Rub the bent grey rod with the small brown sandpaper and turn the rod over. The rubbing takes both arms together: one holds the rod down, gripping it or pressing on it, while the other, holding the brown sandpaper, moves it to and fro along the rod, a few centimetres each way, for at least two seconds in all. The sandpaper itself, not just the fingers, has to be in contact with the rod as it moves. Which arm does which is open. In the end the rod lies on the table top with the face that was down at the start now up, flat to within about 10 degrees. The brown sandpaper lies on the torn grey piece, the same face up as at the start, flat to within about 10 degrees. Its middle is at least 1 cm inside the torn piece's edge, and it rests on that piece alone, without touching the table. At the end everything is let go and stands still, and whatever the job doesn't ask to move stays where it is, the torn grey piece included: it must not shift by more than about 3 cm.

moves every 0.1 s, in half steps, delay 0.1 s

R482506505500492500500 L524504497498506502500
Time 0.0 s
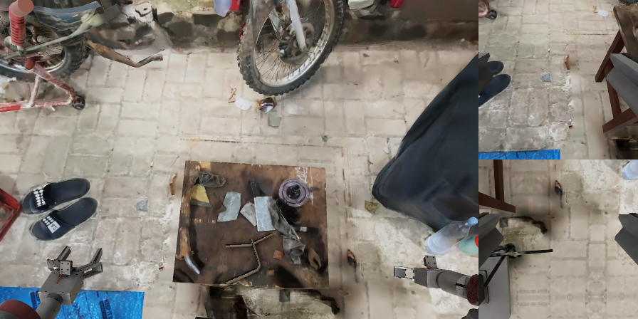C564 R622805307503596529600499493082e619762234 L381805324504561579600500494083e379736191

R461510510502482502500 L552508495496514502500
R435518516502470502500 L586516491490522505500e469508516
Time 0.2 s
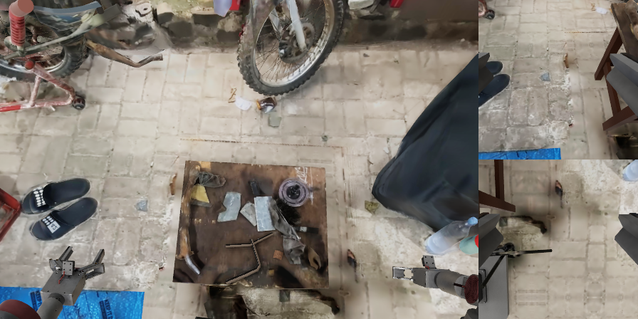C564 R620805308502595530600499497082e618762234 L384806324506562578600501491083e378736192

R413526519502462504500 L611520488488530507500e460518528
R403528522502458504500 L619520487488534509500
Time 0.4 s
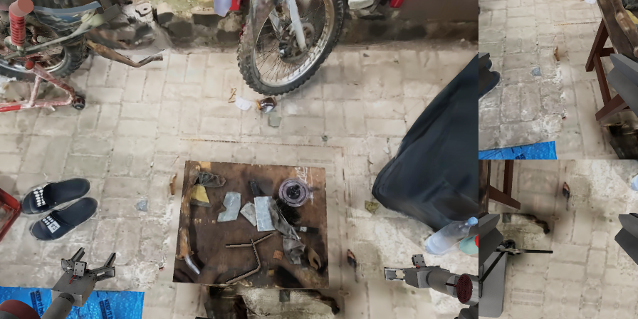C564 R613808309498595530600499509082e617763233 L394808322511566574598503482083e376737193

R399528524502456504500e494504508 L624520489488534509500
R399528526504456504500e497504514 L628518491488534507500
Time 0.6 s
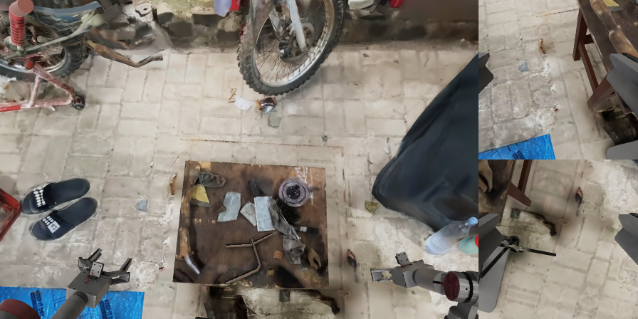C564 R603812311492595530597500525082e616763233 L406811320518570569595505470083e373740197

R401528524504456504500 L628520489488534507500e478554579
R401528524502456504500 L628518491490534507500e489558591
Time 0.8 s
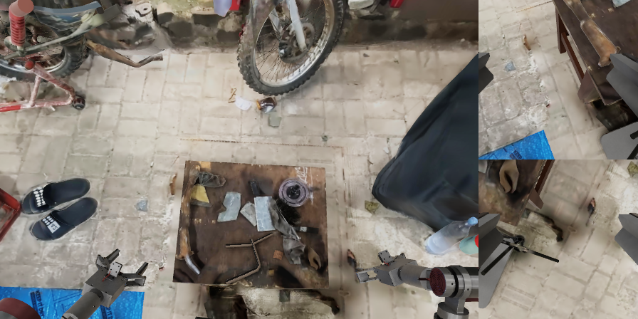C564 R592815314486595529591501540082e615764235 L419813319524574563591507458083e372746204

R399526526504456504500 L624518491490536509500
R399524526504456504500 L626516491488534507500
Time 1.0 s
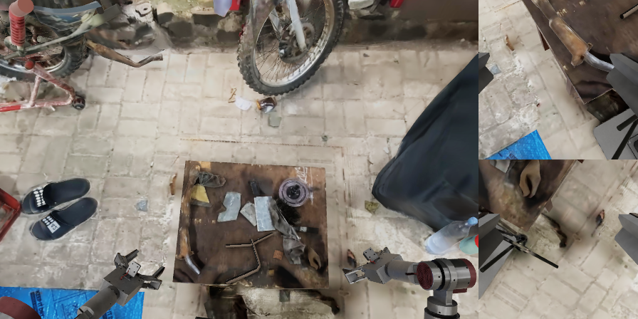C564 R583818316481594527583501555082e614764238 L432816317529578556584508447083e372752214

R399524526502456504500 L628516491488534507500
R399524528504458504500 L630516493488534507500
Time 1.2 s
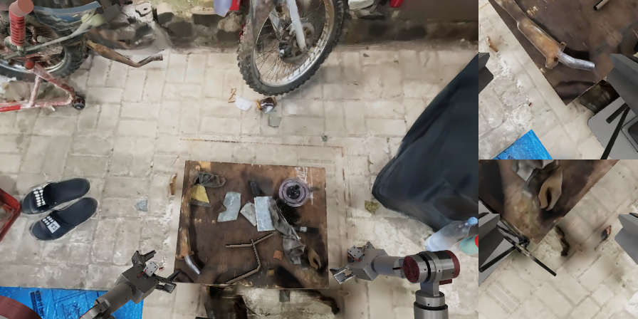C564 R573822318476594524573501568082e612764242 L444819315532582548576508436083e376757223

R399524526504458504500 L630514493488532507500e561534617
R401524524504456504500 L632512493490532507500e561522621
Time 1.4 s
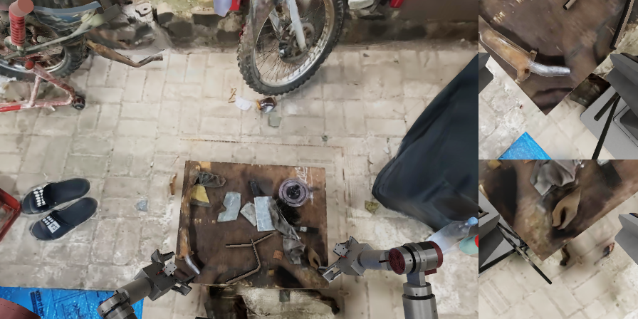C564 R563825321472594521561501579082e609764247 L457822314535585539567506426083e382762234

R401524526504456504500 L628514495490536507500
R413528523502462504500 L624518493488536507500
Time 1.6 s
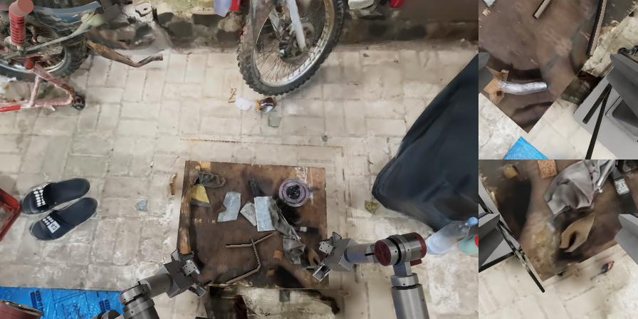C564 R553829323468593517547500588082e606764252 L470825312536588531558505418083e389764246

R425532520502468504500 L622520493488536507500
R437544520502484502500 L604534500492524504500e561478595
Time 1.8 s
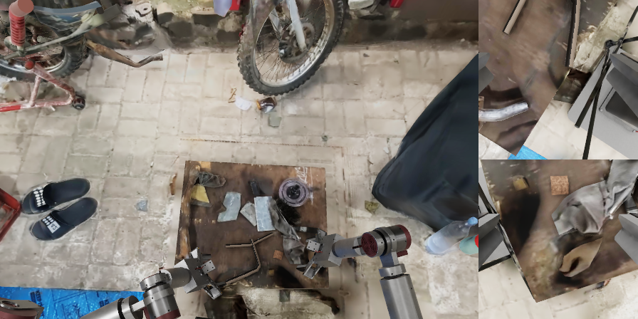C564 R545833325465593513534500594082e603763257 L482828311537591521546502411083e398763256

R443554517 L587544507498510500500e542478574
R457552512 L553552515502506500500
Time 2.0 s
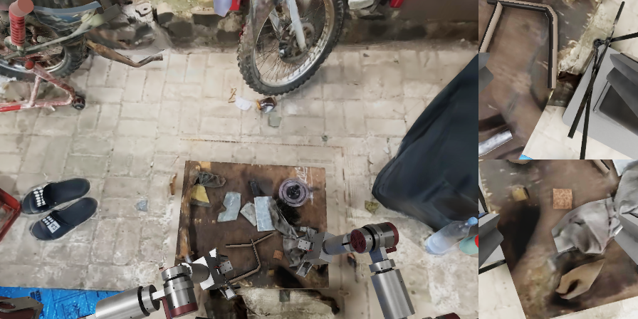C564 R539839327464593512531500595082e599762259 L493832310538591516540500408083e404761265

R468546508 L535554512
R476534505 L524538507
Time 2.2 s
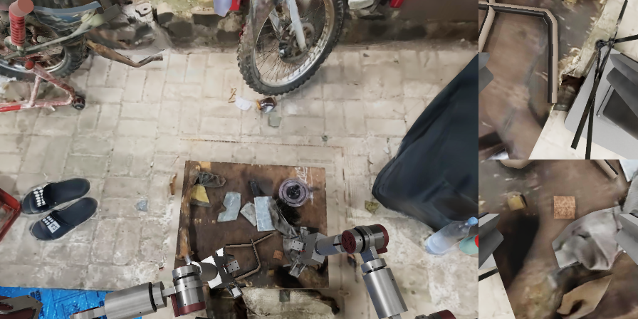C564 R535844328464593512531500595082e597762260 L497839312537591516539501408083e407760268

R482520505 L518524503e504490530
R488508503 L512510501e498492528
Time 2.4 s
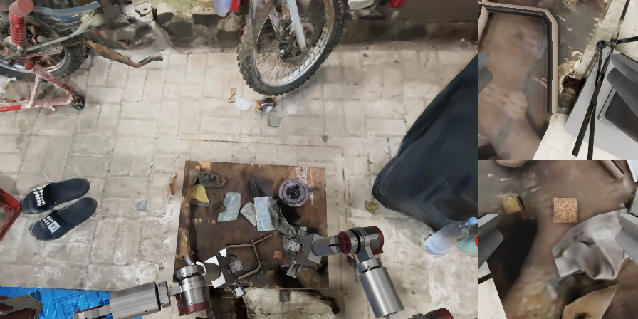C564 R534848328464593512531500595082e595762261 L500842312538591516539500408083e408759269

R492498502 L500502504
R494496502
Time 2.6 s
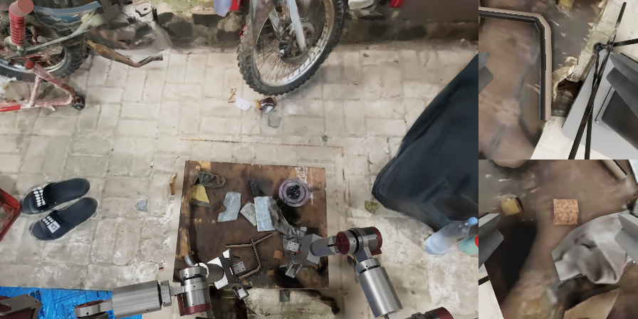C564 R533849328464593512531500595082e595761261 L501843312538591515539500408083e408758272

R494496502
R494496500
R494496500
R496498502
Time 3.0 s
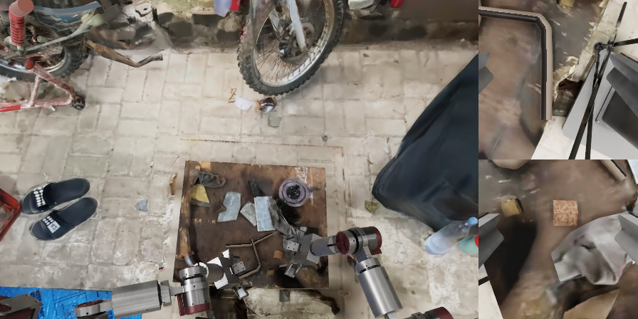C564 R533849328464592512531500595082e595761261 L500843312538591516539500408083e408758272

hold
hold
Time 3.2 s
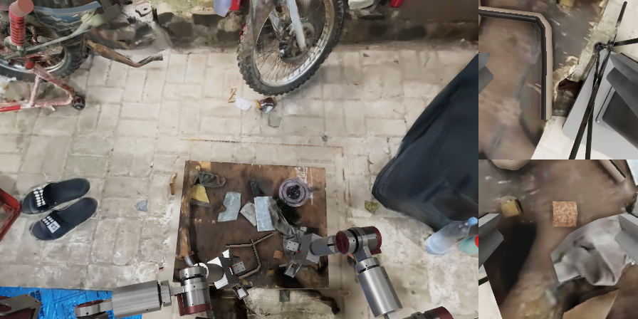C564 R533849329464592512530500595082e595761261 L500843312538591516538500408083e408758272

hold
R494514504500500500463 L498520502496500504460
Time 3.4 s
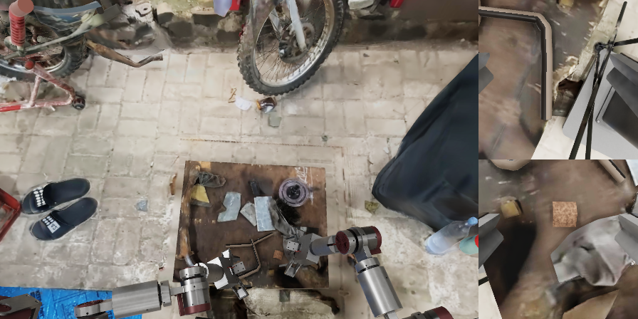C564 R533849329464592512530500595082e594761262 L500843312538591516538500408083e408758272

R490528509500500500463 L498538506492500508460
R487532511500500502474 L497546510491500511464
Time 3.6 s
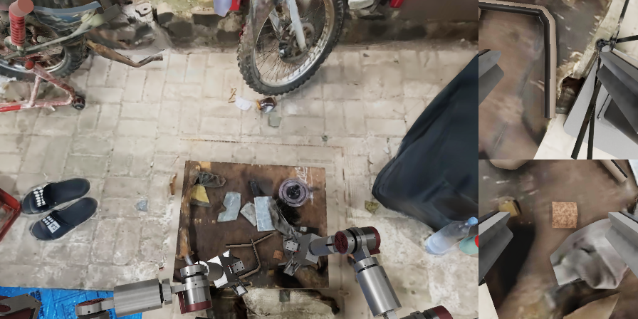C564 R533850329464592512530500595071e594761262 L499846313536592515538500408072e409758273

R485534513500500502493 L504546508491500511484e546466539
R487528511 L504540508490500509500e546464537
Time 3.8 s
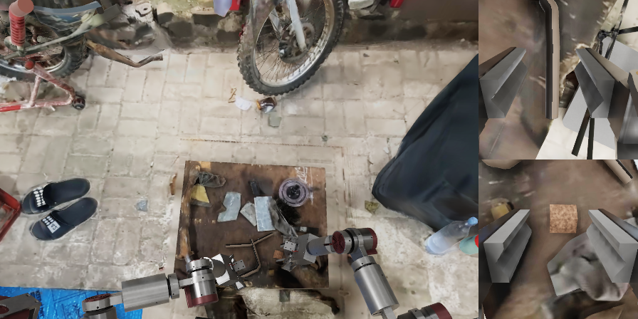C564 R531855330463592512530500595045e593760264 L499853313531594510538497408038e414754276

R488518509 L503532514494500508500
R492514506 L508522508
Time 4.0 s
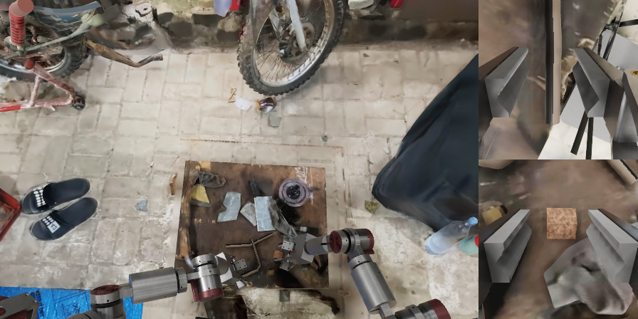C564 R530857331463592512530500595045e591759266 L498857314528596507539496408036e419751279

R492514504 L512514501
R492514502 L508514500
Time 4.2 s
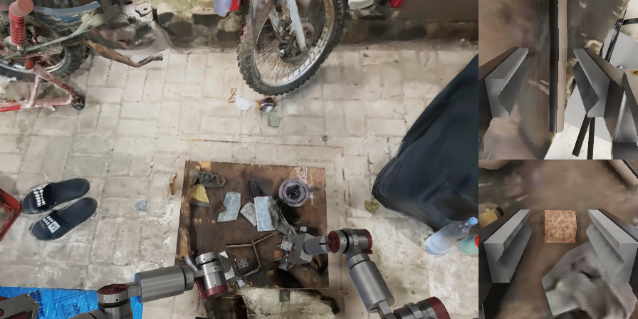C564 R529859331463592512530500595045e590759267 L499860314527596507539496408036e424749280

R494512502 L506512502
R496506502 L504506504500500500464
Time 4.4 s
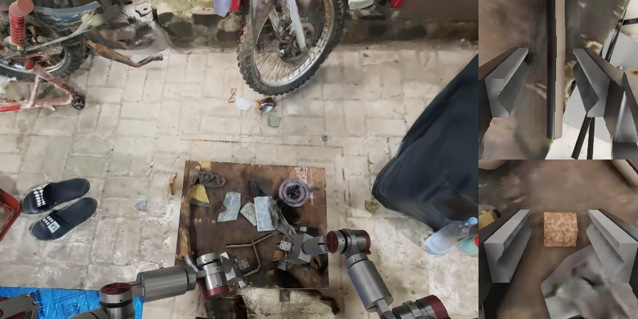C564 R528861332463592512530500595045e590758267 L499861314527596506539495408036e425747280

L502500502500500500464
L502500500500500498478
